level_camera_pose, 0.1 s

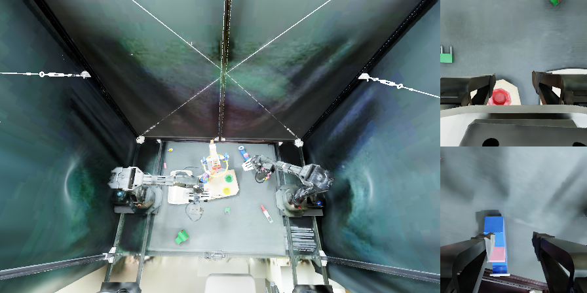R 219 1173 449, -13 96 26, -89 0 -45, 39. L -91 1076 181, -1 97 -26, -100 0 2, 45. Camera 1240, 2 90 44, 100 -2 0
R555793362487596526411500455039 L477769295499597474400500502045

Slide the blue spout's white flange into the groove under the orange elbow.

R555791364487596526411500455040 L477769295499597474400500502046
